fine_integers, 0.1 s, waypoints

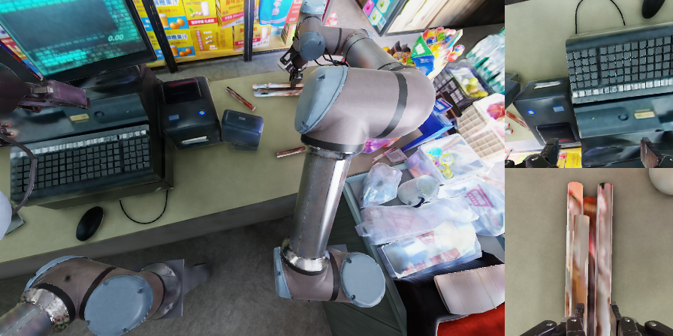R 773 -268 68, 0 0 -100, -100 -1 0, 30. L 377 332 421, 48 -1 -88, 1 100 -1, 87. Camera 77 2 761, 38 -7 -92, -9 -100 4
77262,-26850,6752,22273,-22106,-4,3000,37741,33150,42135,109,26397,-182,8715

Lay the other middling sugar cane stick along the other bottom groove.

67683,-26758,7636,22013,-22395,43,4610,37742,33153,42139,109,26397,-181,8719
